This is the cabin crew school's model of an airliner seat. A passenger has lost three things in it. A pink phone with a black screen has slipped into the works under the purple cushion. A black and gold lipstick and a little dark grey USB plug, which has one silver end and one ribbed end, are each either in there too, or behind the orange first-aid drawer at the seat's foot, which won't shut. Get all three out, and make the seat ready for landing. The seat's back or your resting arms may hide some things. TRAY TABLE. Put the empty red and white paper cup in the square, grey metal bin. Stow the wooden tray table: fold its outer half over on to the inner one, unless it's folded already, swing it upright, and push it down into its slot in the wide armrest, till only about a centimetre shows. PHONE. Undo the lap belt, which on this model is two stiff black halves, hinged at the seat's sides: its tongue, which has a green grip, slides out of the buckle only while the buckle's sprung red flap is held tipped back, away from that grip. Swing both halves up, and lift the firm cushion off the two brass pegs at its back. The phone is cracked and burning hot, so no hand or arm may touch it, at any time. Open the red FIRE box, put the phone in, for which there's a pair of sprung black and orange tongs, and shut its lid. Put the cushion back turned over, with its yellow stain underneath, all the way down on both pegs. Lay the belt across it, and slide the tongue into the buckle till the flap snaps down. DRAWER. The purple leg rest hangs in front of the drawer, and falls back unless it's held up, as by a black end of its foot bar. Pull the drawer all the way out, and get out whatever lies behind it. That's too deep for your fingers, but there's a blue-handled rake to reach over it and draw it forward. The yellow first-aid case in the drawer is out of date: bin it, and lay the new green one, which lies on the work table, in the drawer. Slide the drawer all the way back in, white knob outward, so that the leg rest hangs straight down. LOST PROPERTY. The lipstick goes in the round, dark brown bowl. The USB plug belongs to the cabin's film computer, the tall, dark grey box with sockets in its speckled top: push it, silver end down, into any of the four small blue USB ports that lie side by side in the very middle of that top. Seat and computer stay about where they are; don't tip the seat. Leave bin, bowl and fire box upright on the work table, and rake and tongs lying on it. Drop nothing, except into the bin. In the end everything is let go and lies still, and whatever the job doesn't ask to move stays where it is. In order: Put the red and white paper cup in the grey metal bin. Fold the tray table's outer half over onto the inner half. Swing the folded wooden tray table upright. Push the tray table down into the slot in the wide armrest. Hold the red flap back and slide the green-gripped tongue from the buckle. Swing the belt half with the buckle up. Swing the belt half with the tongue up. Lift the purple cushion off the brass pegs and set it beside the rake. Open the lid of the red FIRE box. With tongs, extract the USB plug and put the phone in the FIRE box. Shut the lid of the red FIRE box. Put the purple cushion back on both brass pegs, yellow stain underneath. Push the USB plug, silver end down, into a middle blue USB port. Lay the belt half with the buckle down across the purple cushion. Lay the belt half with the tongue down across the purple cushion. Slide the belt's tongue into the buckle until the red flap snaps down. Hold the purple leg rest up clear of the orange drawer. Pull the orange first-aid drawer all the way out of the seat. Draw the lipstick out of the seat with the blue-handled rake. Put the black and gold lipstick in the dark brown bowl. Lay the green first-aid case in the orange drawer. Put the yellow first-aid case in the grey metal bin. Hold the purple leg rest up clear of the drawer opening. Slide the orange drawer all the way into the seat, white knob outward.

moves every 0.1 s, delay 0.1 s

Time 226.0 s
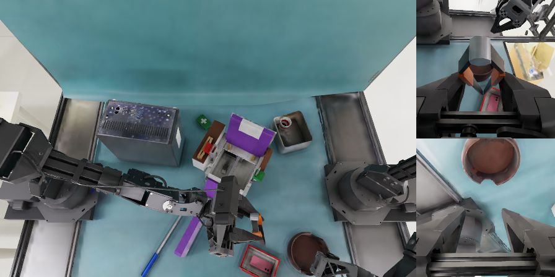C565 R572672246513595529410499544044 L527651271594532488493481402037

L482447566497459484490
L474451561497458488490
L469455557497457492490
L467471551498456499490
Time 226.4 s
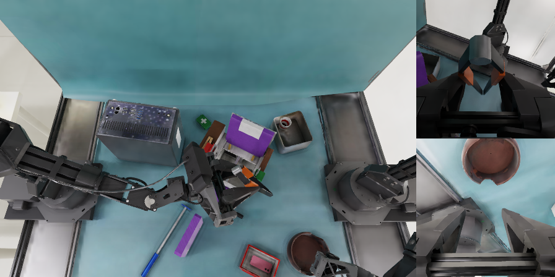C565 R572672246513595529410499544044 L520636294591518537540478411037

L467484544497456504490
L473515531498458513490
L479540522499461519490
L487552512501470520490
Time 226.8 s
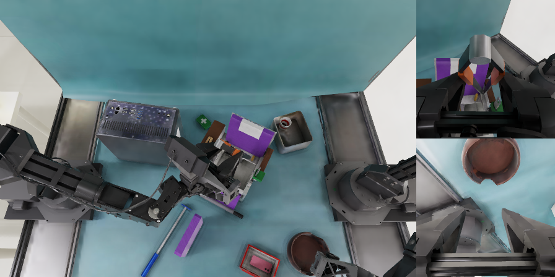C565 R572672246513595529410499544044 L509639308558529576582485444037

L492553508502477518490
L497543503502486511490
L499534502502493505490
L501524501502497501490
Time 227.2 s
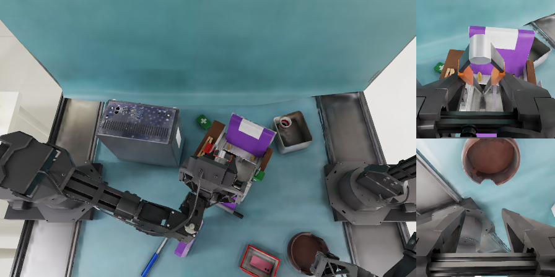C565 R572672246513595529410499544044 L507656310535536586593500462037

L501521501
L500516501
L501511501
L501505501
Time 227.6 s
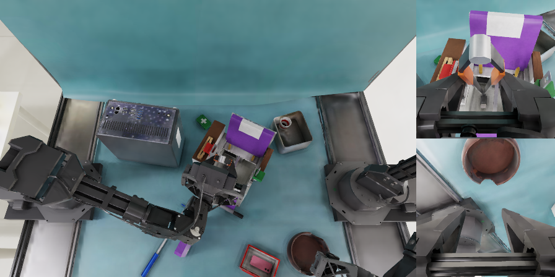C565 R572672246513595529410499544044 L507662310534537587593501463037

L501502501
hold
hold
L501504501
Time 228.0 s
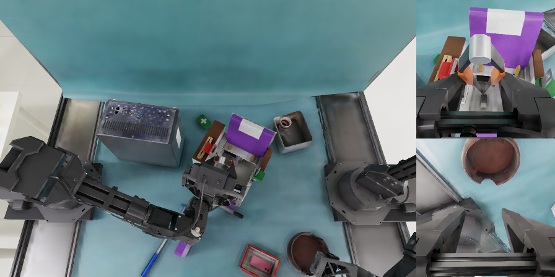C565 R572672246513595529410499544044 L507663310534536587593501463037

L501509501
L500510501500501500490
L500510501
L501505500500500500514
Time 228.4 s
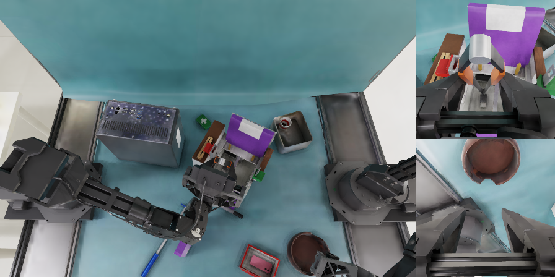C565 R572672246513595529410499544044 L507666310535536587593501463037

L500501501500500500510
L500499501500500500507
hold
hold
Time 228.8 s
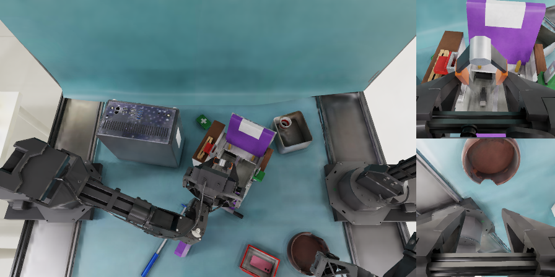C565 R572672246513595529410499544044 L507667310535536587593501462047

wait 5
L500500500
L500502500
L500506500
L499510500
L500513500
L500515500
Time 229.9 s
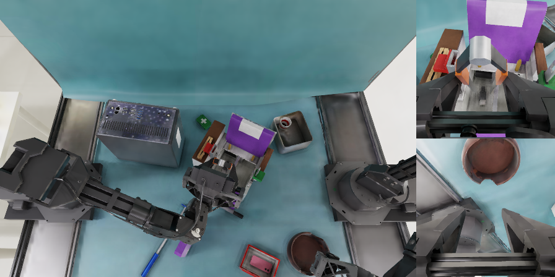C565 R572672246513595529410499544044 L507669310535537586593500463047

L501513500
L500510500
L500507500
L500505500
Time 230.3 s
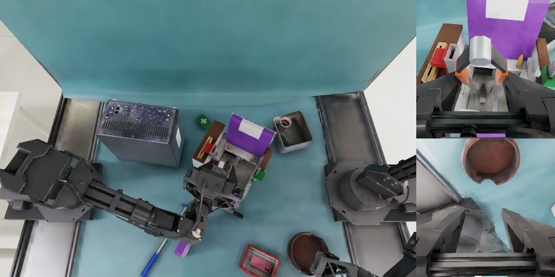C565 R572672246513595529410499544044 L507671310535537586593500463047

L501504500
L501504500
L501504500
L501503500
L501503500
L501503500
L500502500
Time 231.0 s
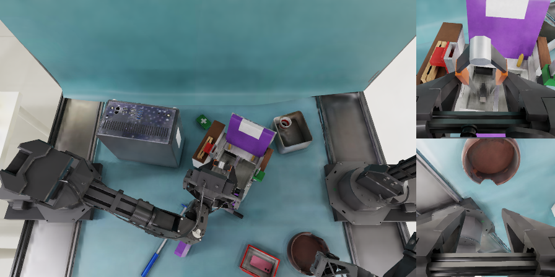C565 R572672246513595529410499544044 L507672310535536586593501462047

hold
hold
L500501500500500499494
L500501500500500499494
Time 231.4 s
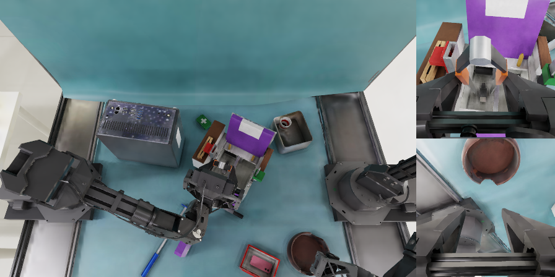C565 R572672246513595529410499544044 L507672310535536586593500462044

hold
hold
hold
hold
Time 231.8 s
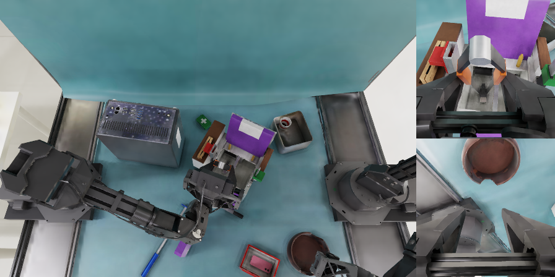C565 R572672246513595529410499544044 L507672310535536587593500462042

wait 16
L500496500
L500492500
L500482500
L501472499
L501463500
L501458499
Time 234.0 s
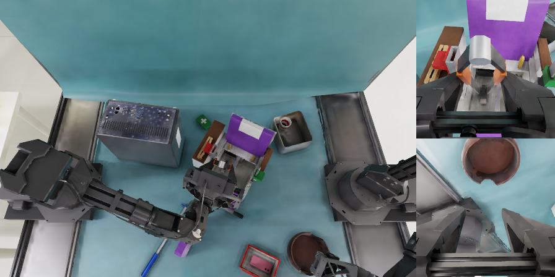C565 R572672246513595529410499544044 L507668310534536587593503462042

L501458499
L501457499499499497500
L501457499499499497500
L500458499498500498500
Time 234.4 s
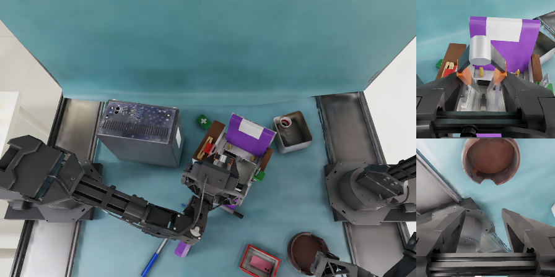C565 R572672246513595529410499544044 L507656310534535587593503463042

L500464500498500497500
L500470500498500497500
L500479500
L500485500
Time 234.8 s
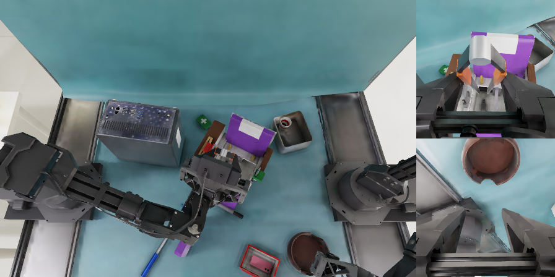C565 R572672246513595529410499544044 L507649310534536587593503463042

L500488500
L500489500
L500488500
L500488500
L500489500
L500489500
L500489500
L500489500
L500489500
L500491500
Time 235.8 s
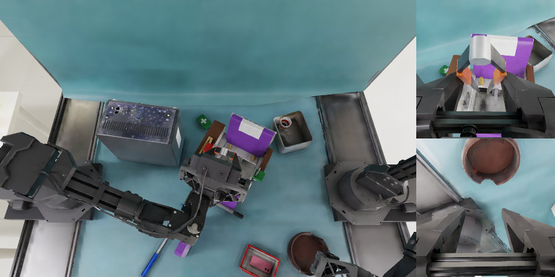C565 R572672246513595529410499544044 L507648310534536587593502463042

L500495500
L500497500
hold
hold
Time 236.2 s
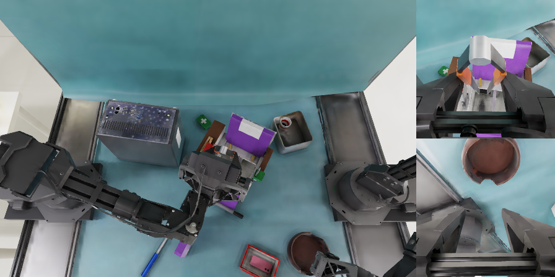C565 R572672246513595529410499544044 L507646310534536587593501463042

hold
L500504500
L500509500
L500519500
L499529500
L499537500
L500541500501501503500
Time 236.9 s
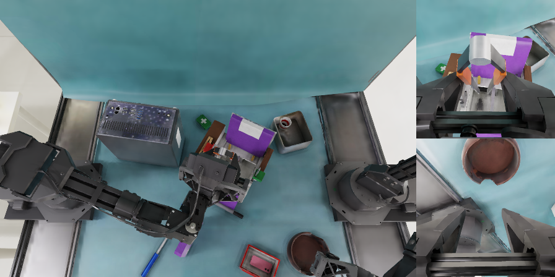C565 R572672246513595529410499544044 L507651310535537586593498463042

L501541500502502504504
L500540500502501504500
L500535500502501503500
L499532500501500503500
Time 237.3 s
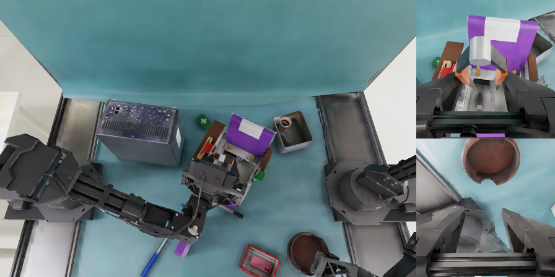C565 R572672246513595529410499544044 L508661310536537586593499462046

L499529500501500503500
L498528501502500503500
L498527501502500503500
L499526500501500503500
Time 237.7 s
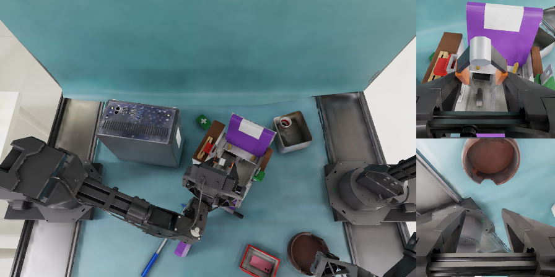C565 R572672246513595529410499544044 L508667310536537586593499462046

L498523500501500503500
L498521501501501503500
L498517501502501503500
L498515501502500503500
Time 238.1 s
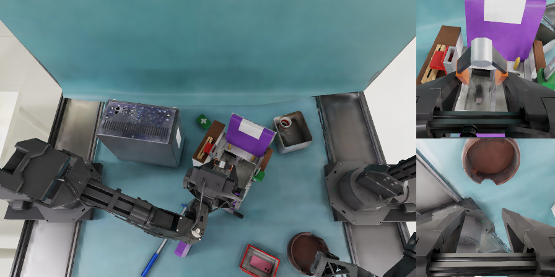C565 R572672246513595529410499544044 L508670310536537586592499462046

L498513501
L497512501
L498512501
L497512501
L497511501
L497511501
L497511501
L497511501
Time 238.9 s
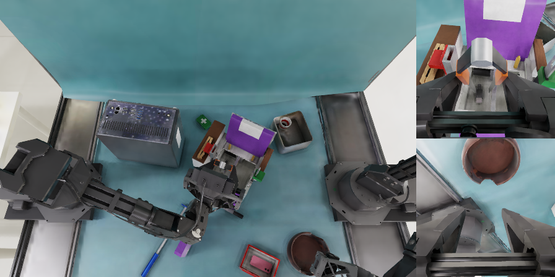C565 R572672246513595529410499544044 L508671310536537586592500462046

L498508500
L499505500
L500503500
L499503500
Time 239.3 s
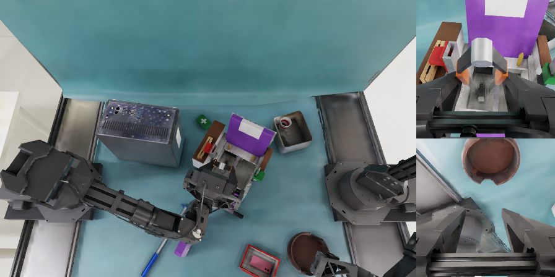C565 R572672246513595529410499544044 L507672310535536586592501462046

L500502500
hold
L499502500
L499502500
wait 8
L500500501500500500493
L500500501499500500493
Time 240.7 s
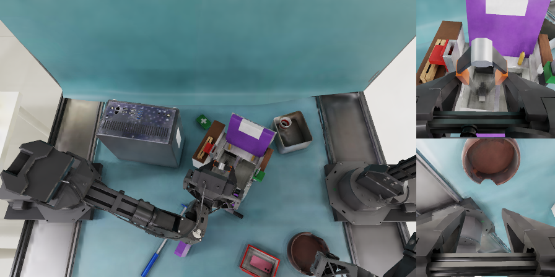C565 R572672246513595529410499544044 L507673310535536586593502462044

L500500500500500500495
hold
hold
hold
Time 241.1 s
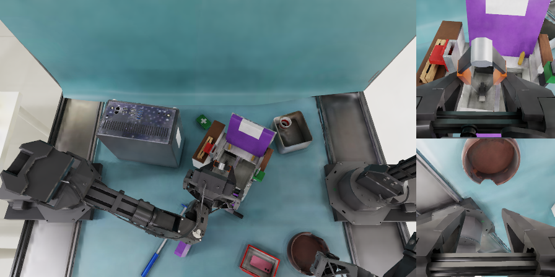C565 R572672246513595529410499544044 L507673310535536586593502462042

L501496500499500499507
L501492500
L500483500
L500472499
L501462499
L502457499
L501457499
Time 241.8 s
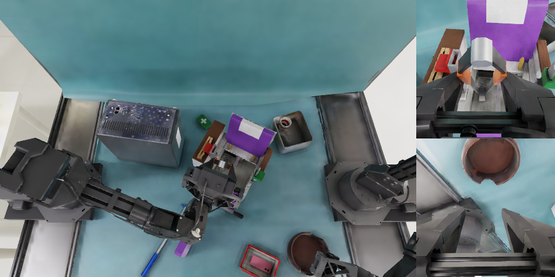C565 R572672246513595529410499544044 L507666310534537587592504462042

L501457499
L501457499
L501456499
L501463499
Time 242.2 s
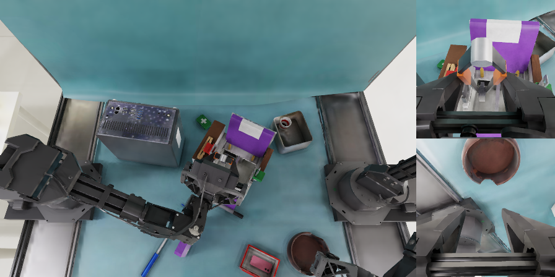C565 R572672246513595529410499544044 L507655310534536587592504462042

L500469499
L500478499
L500484499
L501487500
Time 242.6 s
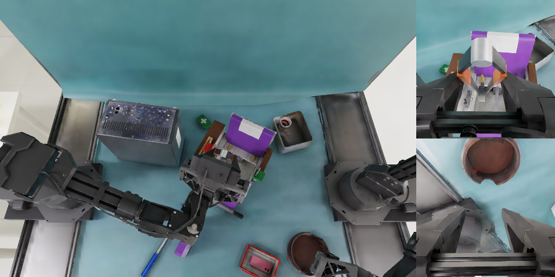C565 R572672246513595529410499544044 L507650310534536587593503463042

L501487500
L500488499
L501488499
L501488499
L500488500
L500488499
L500488499
L500488499
L500488500
L500488500
L501491500
L501495499
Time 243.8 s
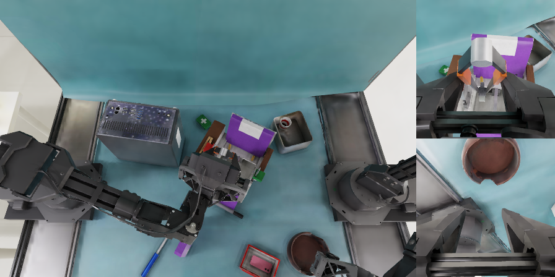C565 R572672246513595529410499544044 L507647310535537586593501462042

L501498500
hold
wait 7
L504494498501505498500
L508489496501509496500
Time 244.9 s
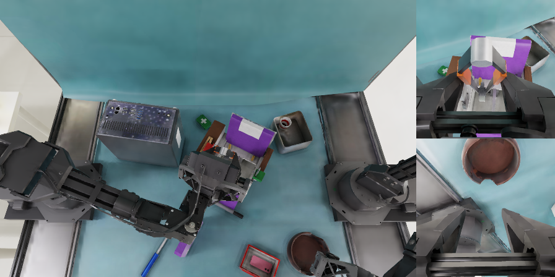C565 R572672246513595529410499544044 L508646310537537586592500461042

L514477493502519491500
L518470490504527488500
L518468488505532487500
L516470488506534488500
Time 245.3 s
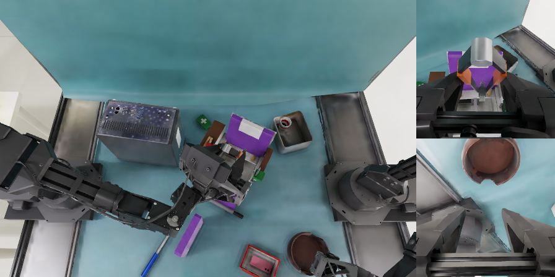C565 R572672246513595529410499544044 L514635306565527571576489436042

L509479488508534492500
L504487488509535495500
L494500485509535500500
L486510484510535504500
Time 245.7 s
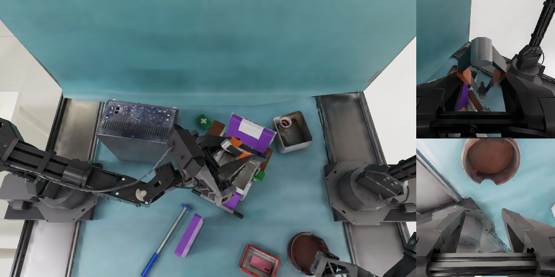C565 R572672246513595529410499544044 L515625301591514539540491409042

L475525482510534509500
L467536480509534512500
L459546480508531516500
L454551481508528519500
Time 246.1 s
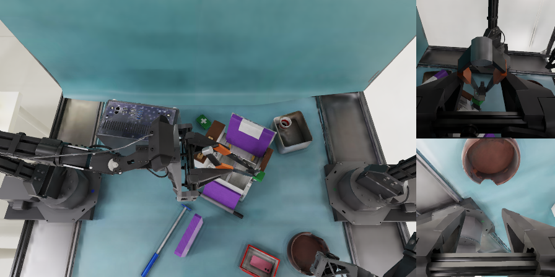C565 R572672246513595529410499544044 L504631295598520501501504400042

L452554480506524519500
L452553481502521519500
L451552482501518520500
L450552484501517520500
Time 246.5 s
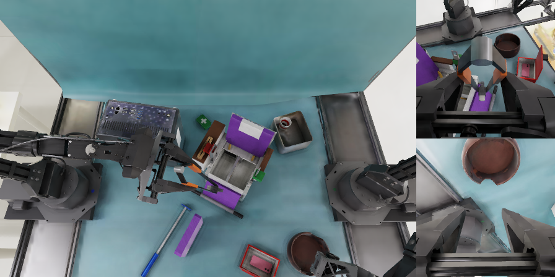C565 R572672246513595529410499544044 L487645288589539477471511405042

L448550485501515520500
L447550485500514521500
L455547487499511519500
L463546490499508517500
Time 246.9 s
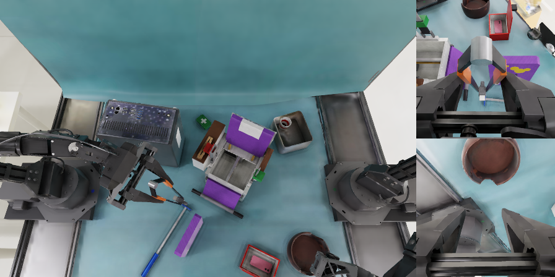C565 R572672246513595529410499544044 L469658284574557464452508413042

L477544494498504512500
L488542496497502509500
L495540498496499506500
L499539499496498506500
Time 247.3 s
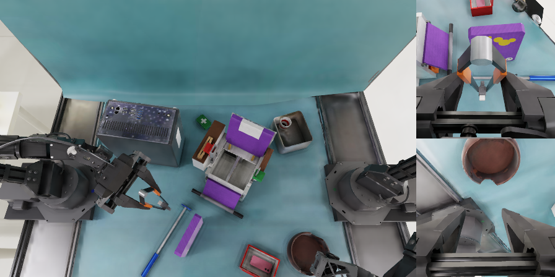C565 R572672246513595529410499544044 L463668282568562461446506416042

L500532499496497505500
L499526499496497505500
L499520499496498505500
L498517499497498506500
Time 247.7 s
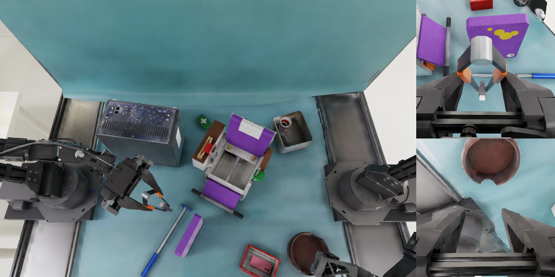C565 R572672246513595529410499544044 L463673282569562461447505415042

L498515499497498506500
L498515498497498505500
L499514498496498505500
L499514498496499505500
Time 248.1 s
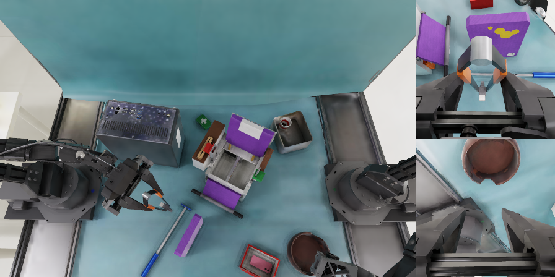C565 R572672246513595529410499544044 L463673283569562462448505415042

L498514498497499505500
L498514499497498505500
L498513499497498505500
L498513498497498505500
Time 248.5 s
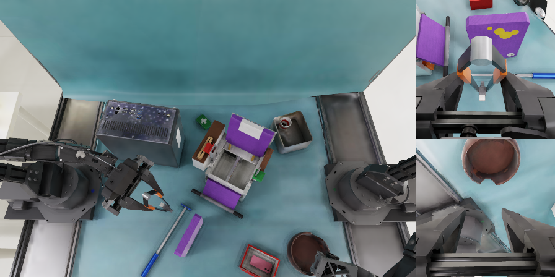C565 R572672246513595529410499544044 L463674283568562461447505415042

L498514498497498505500
L498514498497498505500
L498514498496499505500
L498513498496499505500
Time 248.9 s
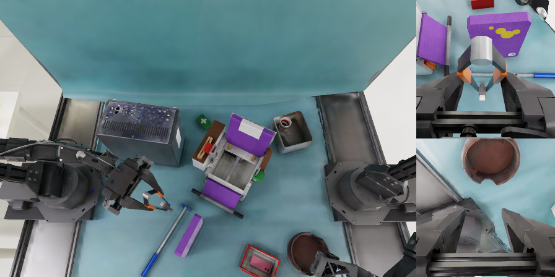C565 R572672246513595529410499544044 L463673283569562462448506415042

L498513498496499506500
L498513499497498506500
L498514499497498505500
L499513499497498505500
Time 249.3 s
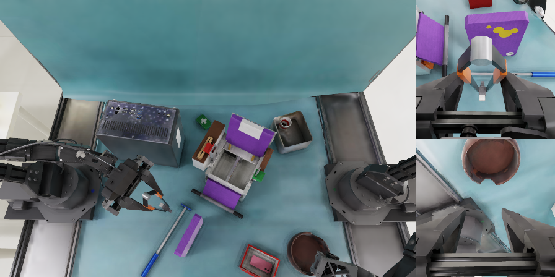C565 R572672246513595529410499544044 L463674282568562461447505415042

L499512498497498505500
L498513498497498505500
L499511498496498504500
L499511498496499504500
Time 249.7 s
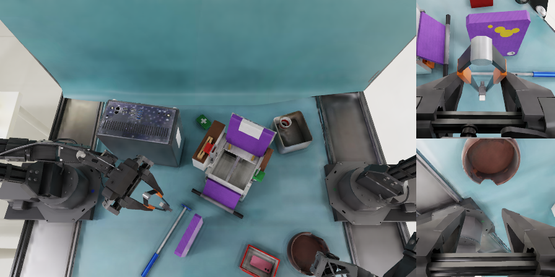C565 R572672246513595529410499544044 L463674283568562462448505415042

L499512498497499505500
L498513498497498505500
L498513499497498505500
L499512499497498505500
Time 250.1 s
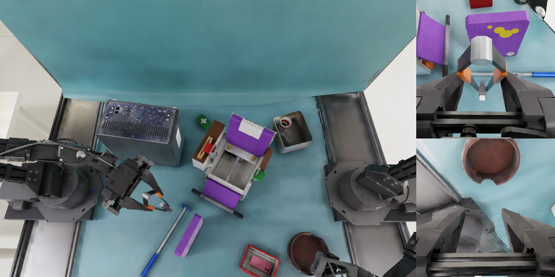C565 R572672246513595529410499544044 L463674283568562461447505415042

L499512498497498505500
L499512498496499505500
L499511498496499504500
L499512498496498504500
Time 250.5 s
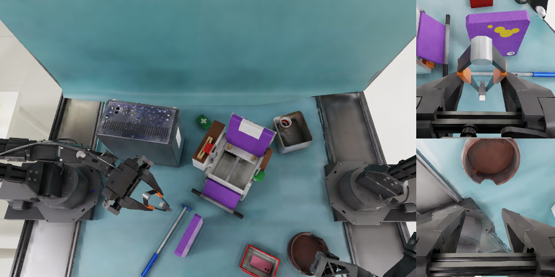C565 R572672246513595529410499544044 L463674282568562461447505415042

L499512499497498504500
L499513499497498505500
L498513498497499505500
L498512498497499505500
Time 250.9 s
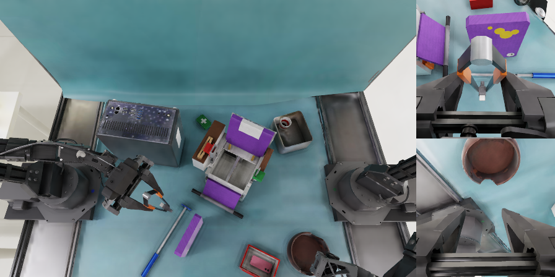C565 R572672246513595529410499544044 L463674283568562461447505415042

L498515498497498505500
L498518498497498506500
L498526497496498507500
L497532496495498508500
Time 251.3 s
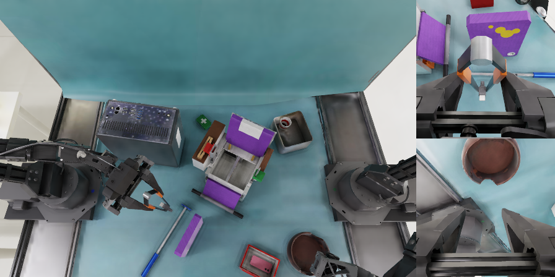C565 R572672246513595529410499544044 L463675283568562461448504415042

L497535496495497509500
L496535495495497509500
L495533495496498508500
L495529496496498507500
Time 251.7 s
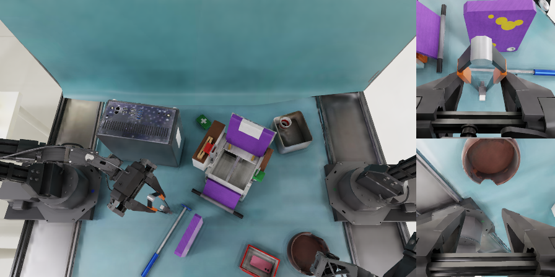C565 R572672246513595529410499544044 L463682282566564461449501414042

L495525496496498506500
L495522496497498505500
L495518496497499505500
L494516496497499506500
